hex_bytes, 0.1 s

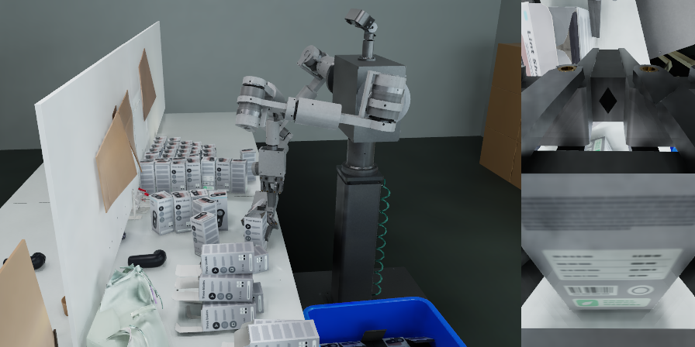R -17 883 1709, -21 53 -82, -97 1 26, 69. L 40 725 1682, -1 100 1, 97 1 -25, 0. Camera 935, 0 34 94, 100 0 0

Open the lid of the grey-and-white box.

8008008008008008001F0803803800800800800FFF
